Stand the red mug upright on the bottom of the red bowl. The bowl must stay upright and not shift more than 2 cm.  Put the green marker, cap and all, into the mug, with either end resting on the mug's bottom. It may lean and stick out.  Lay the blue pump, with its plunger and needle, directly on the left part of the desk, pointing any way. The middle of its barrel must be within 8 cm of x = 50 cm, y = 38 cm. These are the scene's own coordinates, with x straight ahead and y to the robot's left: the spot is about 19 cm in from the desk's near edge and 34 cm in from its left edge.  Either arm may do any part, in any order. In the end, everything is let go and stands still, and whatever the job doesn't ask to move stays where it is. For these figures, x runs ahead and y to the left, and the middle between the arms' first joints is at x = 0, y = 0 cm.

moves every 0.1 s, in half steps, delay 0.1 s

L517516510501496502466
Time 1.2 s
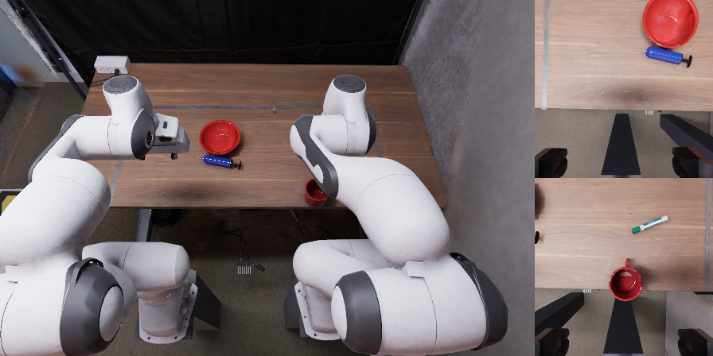C562 R547702377502600498600498503079e551615263 L424703375501600499600499503078e425615261

L534532520504492502466
L561556538511474505483
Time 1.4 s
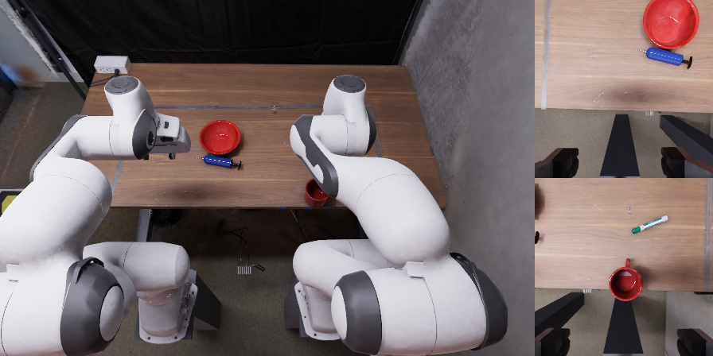C562 R547702377502600498600498503078e551615263 L427706377500600500600500505040e426614264

L571566545517456510500
L577570546522450514505
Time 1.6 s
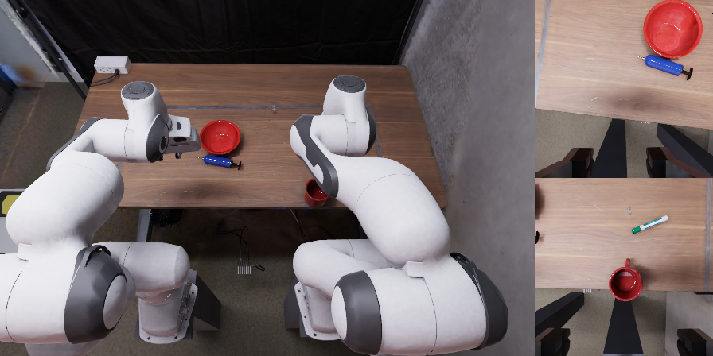C562 R547702377502600498600498503078e551615263 L435712381497600506598502521045e428612270

L573568544522448514500
L567566546524446513500
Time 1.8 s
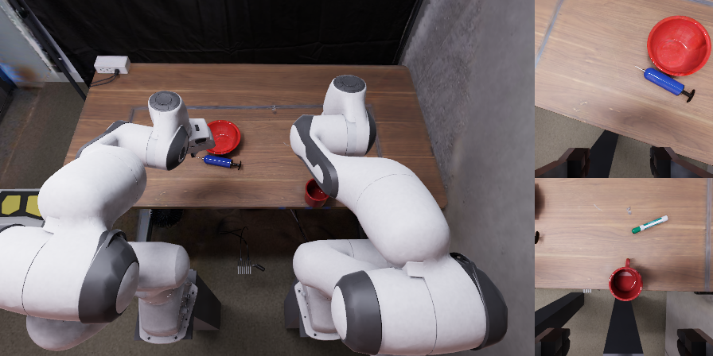C562 R547702377502600498600498503078e551615263 L442719385490599513592504540045e432610278

L568566548522444514500
L573566549523444516500
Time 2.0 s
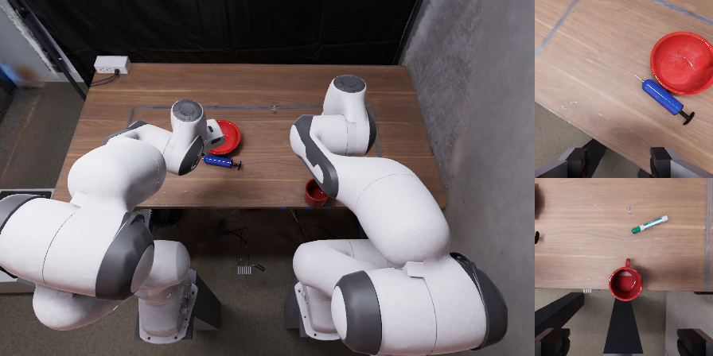C562 R547702377502600498600498503078e551615263 L449726389484597517582504557045e436609287

L576568552526440516500e509504641
L572568547525444514500e477510651
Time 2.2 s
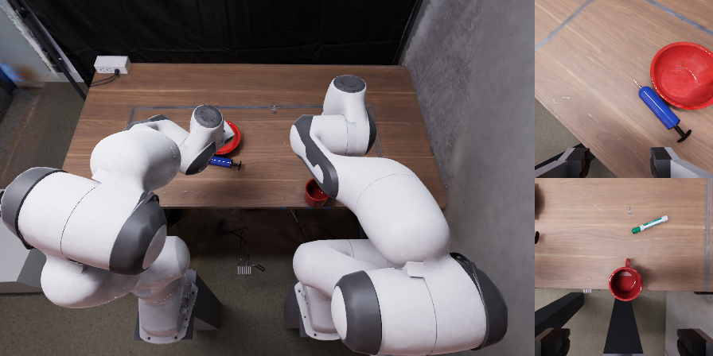C562 R547702377502600498600498503078e551615263 L454730393476595520573504569045e438609296

L566560542521452509500e459514644
L567562546524450510500e443528662
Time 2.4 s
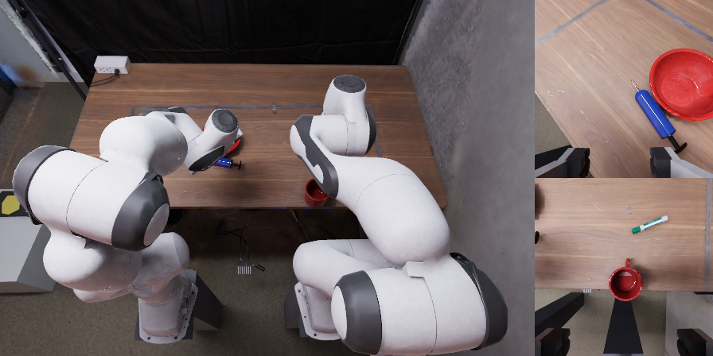C562 R547702377502600498600498503078e551615263 L459735395471593521563502578045e436610306

L553550541521460509500e452532637
L561560548525452512500e451554657
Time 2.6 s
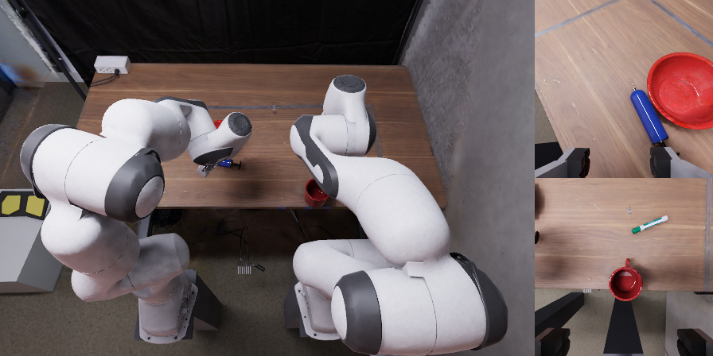C562 R547702377502600498600498503078e551615263 L464740398464591522551500586045e432613319

L566570552526444513500
L562588547521452512500e503592654
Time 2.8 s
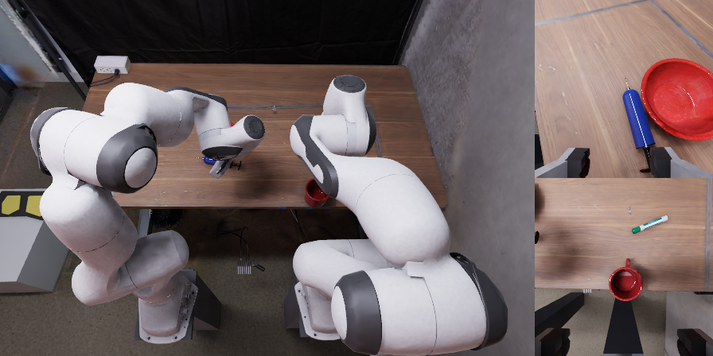C562 R547702377502600498600498503078e551615263 L469746402457587522533493594045e429620334

L552590546514468510500
L513566535507486503500
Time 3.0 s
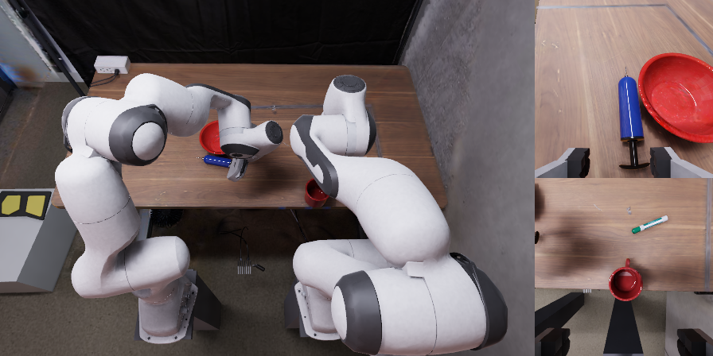C562 R547702377502600498600498503078e551615263 L476756406451585521522489597045e430628347

L491548521
L489524505
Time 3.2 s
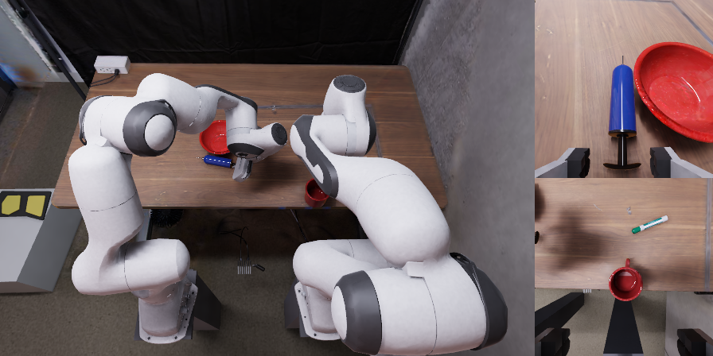C562 R547702377502600498600498503078e551615263 L475761409450584520520488597045e431633352

L498508501
L504500502
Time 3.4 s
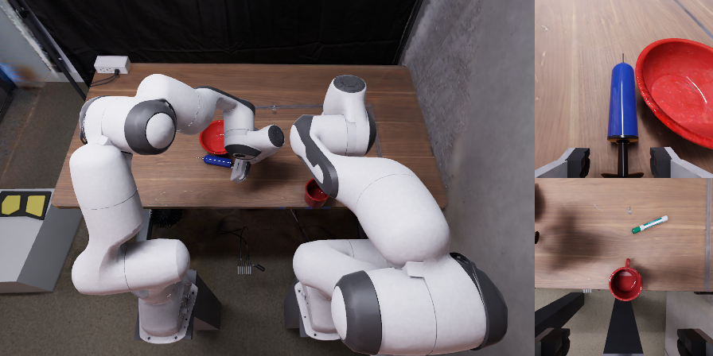C562 R547702377502600498600498503078e551615263 L474762409450584521520488597045e431633352

L501500502
hold
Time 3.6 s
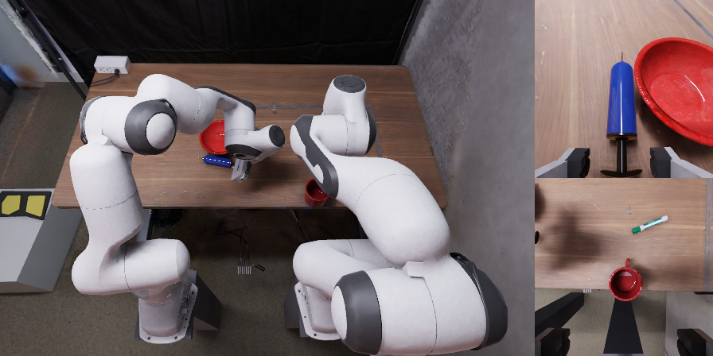C562 R547702377502600498600498503078e551615263 L475762409450584521520488597045e431633352

hold
L485524506502500503500
L471546511503500508500
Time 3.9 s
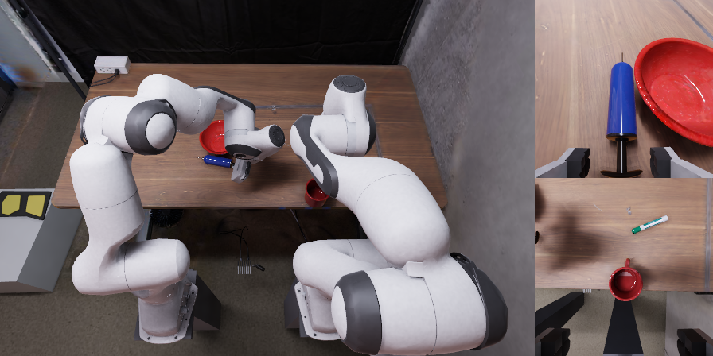C562 R547702377502600498600498503078e551615263 L474763409450584521521488597045e431634353

L469556512502500506500
L480542514
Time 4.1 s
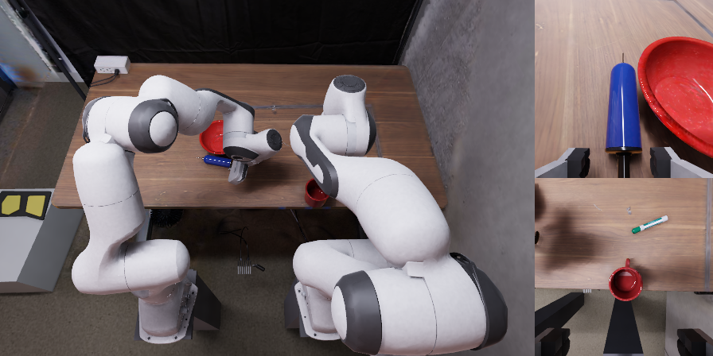C562 R547702377502600498600498503078e551615263 L470770410447582521521488597045e431637356

L486522512
L486520508
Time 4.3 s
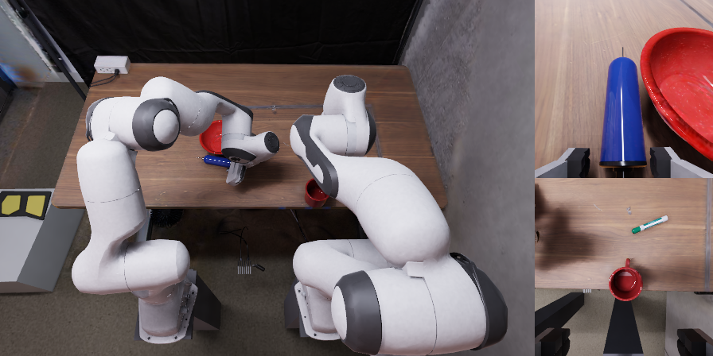C562 R547702377502600498600498503078e551615263 L468772411447582522521487597045e430639358

L492516503500500500480
L500508503502500499480
